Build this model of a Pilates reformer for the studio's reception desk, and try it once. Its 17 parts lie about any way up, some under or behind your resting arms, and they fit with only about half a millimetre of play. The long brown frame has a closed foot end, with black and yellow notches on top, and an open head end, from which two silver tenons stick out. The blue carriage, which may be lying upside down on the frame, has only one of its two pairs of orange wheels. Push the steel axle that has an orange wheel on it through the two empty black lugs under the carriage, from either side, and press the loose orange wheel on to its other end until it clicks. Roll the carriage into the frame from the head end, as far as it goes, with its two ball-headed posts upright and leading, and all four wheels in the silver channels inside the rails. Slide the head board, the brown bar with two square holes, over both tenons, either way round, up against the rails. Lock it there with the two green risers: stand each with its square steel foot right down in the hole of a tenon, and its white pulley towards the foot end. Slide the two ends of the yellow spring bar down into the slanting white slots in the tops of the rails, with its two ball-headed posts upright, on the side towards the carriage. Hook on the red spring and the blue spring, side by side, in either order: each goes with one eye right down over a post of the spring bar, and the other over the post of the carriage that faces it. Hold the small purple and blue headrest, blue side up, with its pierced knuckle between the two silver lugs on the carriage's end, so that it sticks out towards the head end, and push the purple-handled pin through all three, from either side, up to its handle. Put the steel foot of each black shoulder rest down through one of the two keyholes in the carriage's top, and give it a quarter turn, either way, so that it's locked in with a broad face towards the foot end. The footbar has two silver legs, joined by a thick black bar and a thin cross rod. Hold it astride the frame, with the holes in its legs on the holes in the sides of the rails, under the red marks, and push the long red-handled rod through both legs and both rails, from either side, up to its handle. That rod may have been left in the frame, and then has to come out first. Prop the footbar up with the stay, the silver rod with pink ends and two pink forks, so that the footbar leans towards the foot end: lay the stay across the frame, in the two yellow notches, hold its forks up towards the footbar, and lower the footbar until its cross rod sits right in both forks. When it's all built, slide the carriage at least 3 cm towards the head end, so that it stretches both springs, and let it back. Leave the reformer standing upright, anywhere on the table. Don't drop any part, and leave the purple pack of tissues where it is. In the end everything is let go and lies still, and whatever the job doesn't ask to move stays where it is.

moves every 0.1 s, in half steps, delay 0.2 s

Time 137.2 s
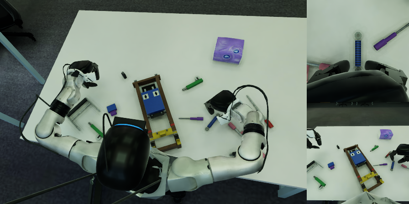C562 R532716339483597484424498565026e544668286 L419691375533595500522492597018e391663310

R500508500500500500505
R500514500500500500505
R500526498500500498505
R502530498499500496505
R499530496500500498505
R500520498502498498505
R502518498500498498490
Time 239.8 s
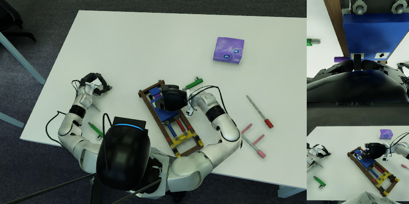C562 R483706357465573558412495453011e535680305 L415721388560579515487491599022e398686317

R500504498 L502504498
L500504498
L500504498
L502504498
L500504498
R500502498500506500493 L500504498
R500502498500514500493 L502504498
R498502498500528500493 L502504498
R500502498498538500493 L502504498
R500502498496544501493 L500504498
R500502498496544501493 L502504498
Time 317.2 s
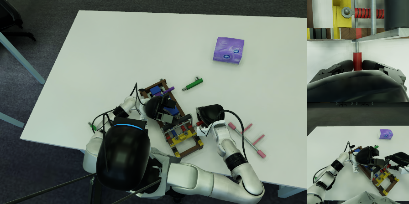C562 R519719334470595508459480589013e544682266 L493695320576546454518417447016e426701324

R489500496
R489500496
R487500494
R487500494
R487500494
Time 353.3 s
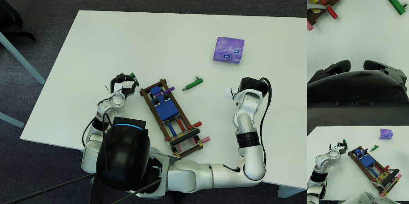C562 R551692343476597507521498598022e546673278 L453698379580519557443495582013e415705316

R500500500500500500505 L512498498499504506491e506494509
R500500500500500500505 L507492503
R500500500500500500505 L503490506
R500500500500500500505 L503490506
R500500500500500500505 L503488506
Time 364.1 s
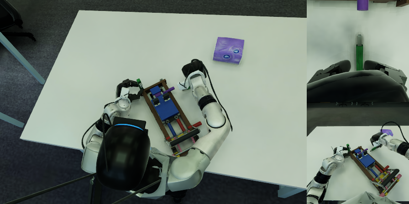C562 R512716380503600504455498589022e526675314 L456707378580523555444497583023e414707314

R498498500
hold
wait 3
R500508500498500500510
R500516500498500500510
R500526500498498500509
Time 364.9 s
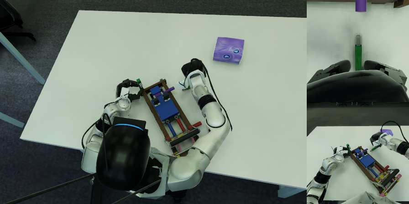C562 R512716381502600504455497589023e526674314 L456707378580523555444497583023e414707314

R504534499498500500508
R502534498498500498507
R502526498500500498506
R502522498500500498490
R504522499500500498490
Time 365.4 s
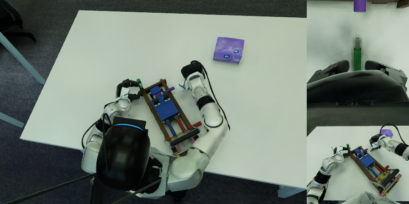C562 R511721381501600503454498589027e524677315 L456707378580523555444497583023e414707314

R504522499500500498493
R506520499
R504520497
R504520497
R504516497
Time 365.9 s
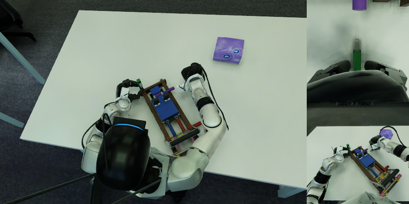C562 R511724381501600504455497589023e523678315 L456707378580523555444497583023e414707314

R504510497
R504508497497498496479
R501508496497498496479
R503508495497500496487
R503508495498500498491
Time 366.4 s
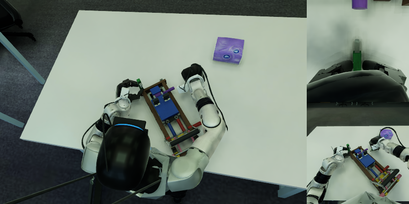C562 R511725381501600504454497589012e523679315 L456707378580523555444497583023e414707314

R504506497498500498491
R502506498498500498491
R502506498
R501506496
R501506496
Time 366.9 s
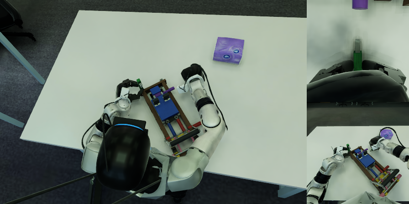C562 R511725381502600504454497589012e523679315 L456707378580523555444497583023e414707314

R501506496
R504506497
R502506498
R502506498
R501506496
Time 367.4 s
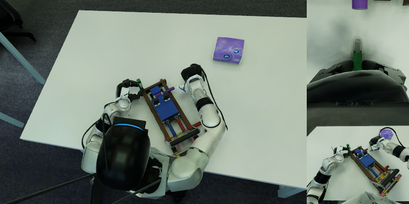C562 R511725381502600504454497589012e523679315 L456707378580523555444497583023e414707313

R501480496 L479492488
R501454494496500503492 L459484475500502498500
R483426473487488529492 L469432467501518484510
R461404457480476555492 L496384466502536469510
R442394442476464574492 L522360467504552456509
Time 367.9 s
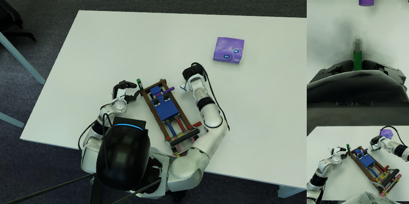C562 R513721378501600498454502589012e526677313 L451703375582522553446498584024e410705313

R433394438478456578492 L532364465505562450507
R431388436487450580492 L538380464509566449506
R436386433493450581492 L538392466511568451506
R440386430501450581492 L539408468518568454505
R441384428509448580492 L537418472523568459505
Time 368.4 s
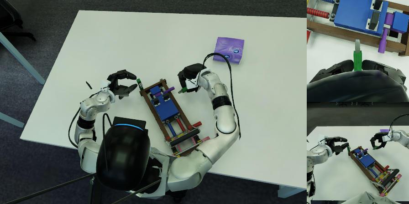C562 R504705365461588474434493575012e532672309 L458678368598492516485505599028e406698317

R443382427517448578492 L537438472530570466505
R443378425525446577492 L537450472535570469505
R446376423535450575492 L538472474540568476505
R448378420541452574492 L539488472543568481505
R453390428541458565492 L534514477543556492500
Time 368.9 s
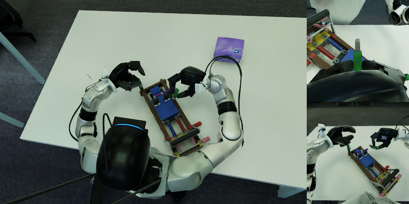C562 R493685349434560456425453548012e535676305 L468661359585467459537483591028e408695321

R462400438540466558492 L529536482538546497500
R475424454531478543492 L520536488528532499500
R483442465523484532492 L515528491522524500500
R492460479514490522492 L506514497512512500500
R496472491507494515492 L502504500506504501500
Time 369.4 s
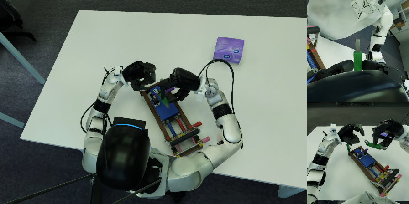C562 R485669336427546450440421515012e535678304 L475664352559477423566458563029e417695326

R501476496504498511492
R502478498502500510492
R502480498504500509492 L500496500
R502480498504500509492 L500496500
R502484498503500507492 L500496500
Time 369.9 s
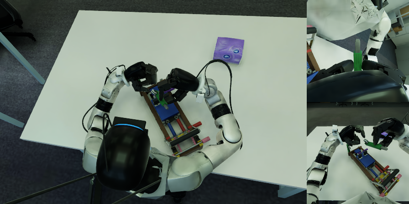C562 R484667334426544449444418511012e535679304 L476665352557480420568456559029e418695327

R502490498
R500494498
hold
hold
hold
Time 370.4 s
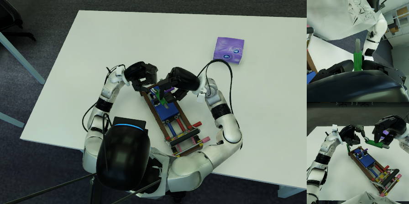C562 R484665334424542450447416510012e535679304 L476665351557481420568456559029e419695327

hold
L503498493
L508498488498502502500
L514496477
L517498474497502505500
L517498472
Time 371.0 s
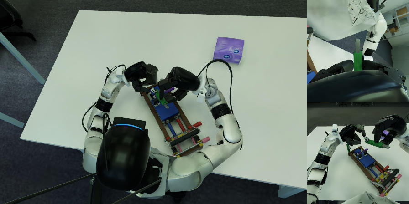C562 R484665334424542450447416510012e535679304 L476664350557482420568456558029e418695327

L513500481496502503500
L509502484494502503500
L510502486494502503500
L509502484
L510500486
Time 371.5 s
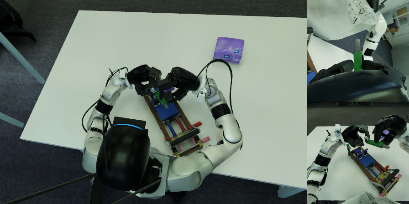C562 R484665334424542450447416510012e535679304 L479664346556483419570458558029e418695326

L508500486496500503500
L508502488
L505504493
L504504497
L502502498496500501469
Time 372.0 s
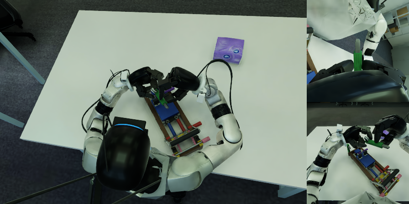C562 R484665334424542450447416510012e535679304 L481663343556483419571460558029e418695326

L502502498496500501469
L500502498498502498480
L500502500498502498491
L500502500498502498491
L500502500498500500491
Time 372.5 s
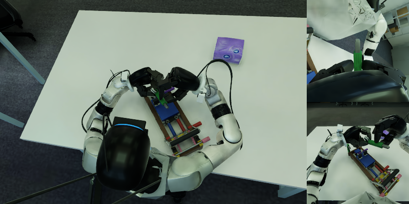C562 R484665334424543450446416510012e535679304 L481663343557483419571460558013e418695326

hold
hold
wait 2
R500500500498500500523
R500500500498500500523
R500500500500500500518
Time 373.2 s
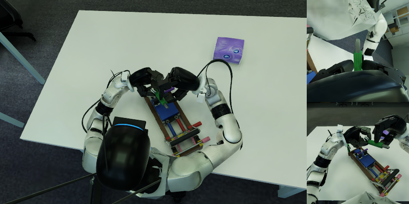C562 R484665334425543450446416510012e535679304 L481663343556482419571460558013e418696326

R502500500500500500513
R500500500500500500509
R502500500500500500507
R500500500500500500506
R500500500500500500506
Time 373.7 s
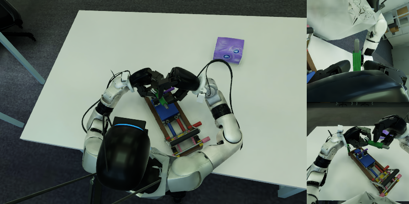C562 R484665334424543450446416510023e536678304 L481664343556482419571461558013e418696326

R500500500500500500506
R500500500500500500505
R500500500500500500505
R500500500500500500505
R500500500500500500505
R517494493500500500505
R532490486500500500505
R528490486500498502505
R526492487498498502505
R526492487498498502505
R528492486498500500505
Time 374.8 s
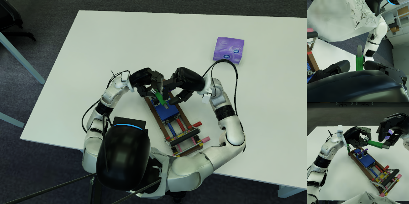C562 R488663332425543450446416510024e537677302 L481664343556482419571461558013e418696326

R522492488500500502505
R518496490500500502505
R515498493500500502505
R515498493498500500505
R515498495498500500505
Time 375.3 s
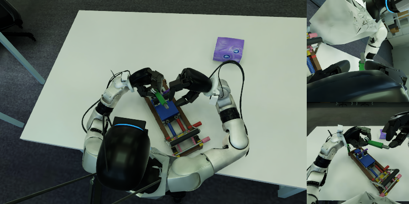C562 R493662330425543450446416509024e539676299 L481664343556482419571461558013e418696326

R517498495498500500505
R513498495498500500505
R510500498498502500505
R504502499498500500505
R502502502498500500505
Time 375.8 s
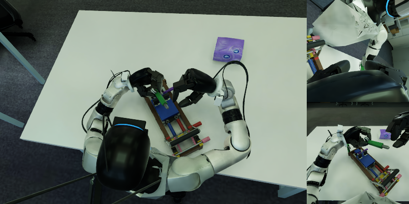C562 R496661328425543450446416509024e540676298 L481664343556482419571461558013e418696326

R500502502498500500505
R500502502498500500505
R500502500498500500505
R500502500498500500505
R500502500500500500505
R500500500500500500505
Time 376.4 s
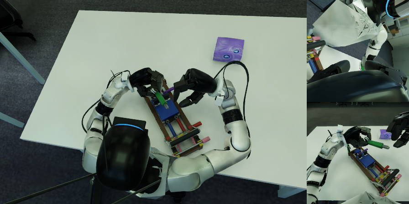C562 R496661328425542450446416510024e540676297 L481664343556482419571461558013e418695326

R500500500500500500505
R513506504497510494505 L500486510509498506491
R523514506492522489505 L499474518519496515491
R545526512483542477505 L499460539536492530491
R558536515477554466505 L498458553544488540491
R569542517474560460505 L498472564552486547491
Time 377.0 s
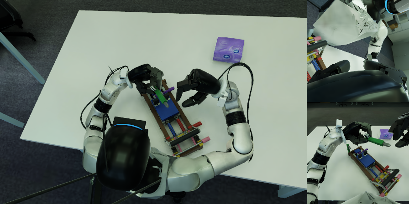C562 R500662329421544457444420520024e542674293 L482658344558497418573458554013e418688329

R571546519472562461505 L496494566552484549491
R569548521472562463505 L497512568554486549491
R571548521472564463505 L495520568555486551491
R573546520472566461505 L495530568557484550491
R575548520470566461505 L494538566557484550491
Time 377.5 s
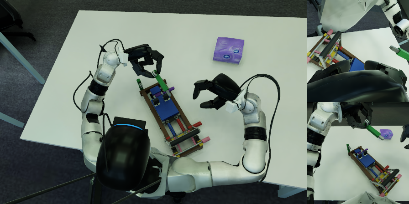C562 R516671334423562485444444561024e545666279 L484654355556550434582463543013e422670335

R578550522470566461505 L494548566557486550491
R579548521472568461505 L494554566557486550491
R581546521472568461505 L494562566559484550491
R583546519472568459505 L494568564560484549491
R585546520474570458505 L496582564560486549491
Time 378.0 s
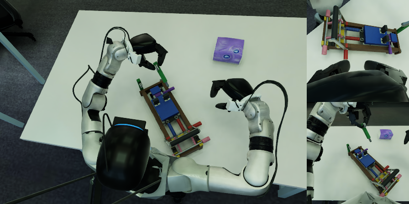C562 R531681338440580503470474592024e544660272 L485666367535589471590476537013e426664335

R589542517473570456505 L498592562562488549491
R581534517478562459505 L496596556553488543491
R574526512481554465505 L495592548546488536491
R556516507486540472505 L495568536531490525491
R545512503492530479505 L495546527523492516491
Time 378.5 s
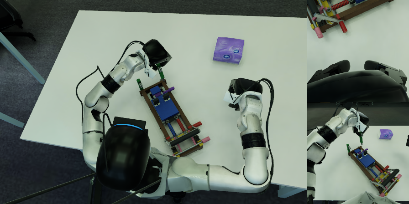C562 R545690343466594507508496600024e544661274 L485688379505599512593491537013e428667336

R531504500495518485505 L494520520514494508491
R520500498498510490505 L494508511507496503491
R512496500501504494505 L495502507
R510496500501502494505 L497500505
R510496500501502494505 L495500507
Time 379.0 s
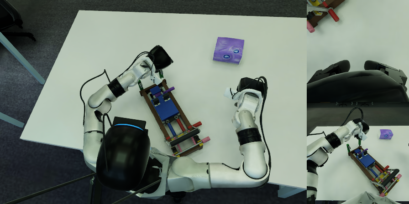C562 R550692343473596506520500598024e545662277 L485694381498598522593494537013e429670336

R510496500501502494505 L495500507
R508496500501502496505 L495500505
R506498501502502498505 L496500503
R504498499500500498505
R502498500500500498505
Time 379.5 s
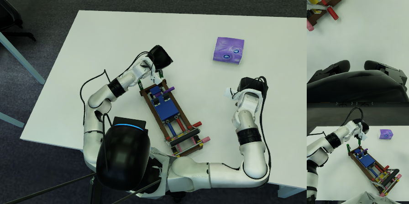C562 R551692343475597506521499598024e545662277 L485694382497597522592494538013e429670336

R502498500500500500505
R500500500500500500505
R500500500500500500505
R498500500500500500505
R498500500500500500505
R498500500500500500505 L500502502
R500500500500500500505 L498502502500498502491
R500500500500500500505 L499504504
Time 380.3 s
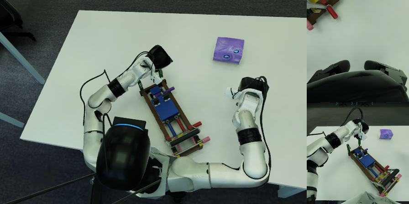C562 R551692343476597506521499598024e545662277 L484694382497597522592494538013e429670336

R500500500500500500505 L500506502500496502491
R500500500500500500505 L502508502
R500500500500500500505 L502508500
R500500500500500500505 L502510500
R500500500500500500505 L502508500
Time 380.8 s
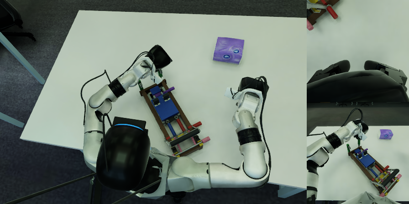C562 R551692343476597506521499598024e545662277 L484696383496597523591494541013e429671336

R500500500500500500505 L504506497
R500500500500500500505 L504506497
R500500500500500500505 L504508497
R500500500500500500505 L504506499
R500500500500500500505 L504508499
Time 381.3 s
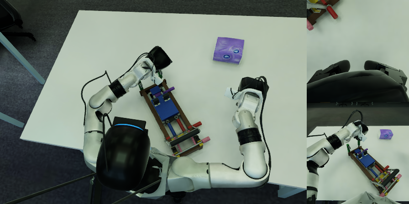C562 R551692343476597506521499598024e545662277 L484697383496597522591495541013e429671336

R500500500500500500505 L502510500
R500500500500500500505 L502512500
R500500500500500500505 L502510500
R500500500500500500505 L500510500
R500500500500500500505 L500508500
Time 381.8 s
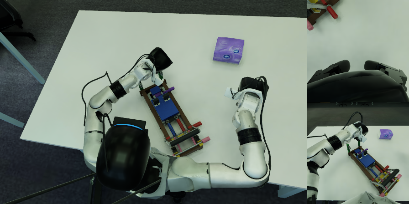C562 R551692343476597506521499598024e545662277 L484699383496597522591494541013e429672336

R500500500500500500505 L502508500
R500500500500500500505 L502508500
R500500500500500500505 L500508500
R500500500500500500505 L502508500
R500500500500500500505 L502510498
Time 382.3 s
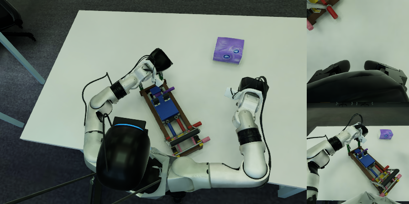C562 R551692343476597506521499598024e545662277 L484700383496597523591494541013e429673336

R500500500500500500505 L502514498
R500500500500500500505 L502516498
R500500500500500500505 L501520496
R500500500500500500505 L500500500500500500491
R500500500500500500505 L500500500
